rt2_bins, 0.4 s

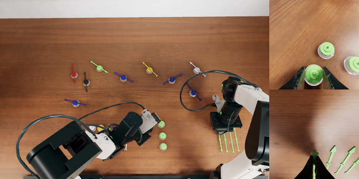R 194 -293 17, -32 0 -95, 1 -100 0, 3. L 222 -25 19, 41 -63 -66, -83 -55 1, 24. Camera 9 28 897, 38 1 -92, 0 -100 -1

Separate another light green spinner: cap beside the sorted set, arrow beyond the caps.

0 128 128 128 128 128 128 255 128 128 128 128 128 128 255
